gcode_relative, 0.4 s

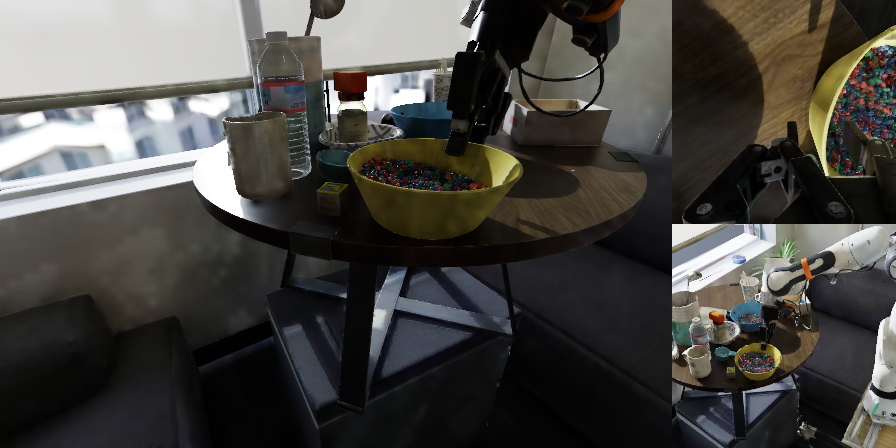R 461 143 57, -7 43 -90, -15 89 44, 44. Camera 232 497 177, 72 -50 -48, -59 -81 -4

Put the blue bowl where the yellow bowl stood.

G91 G1 X46.4 Y-87.0 Z44.7 A0.0 B0.0 C-7.0 S44.4
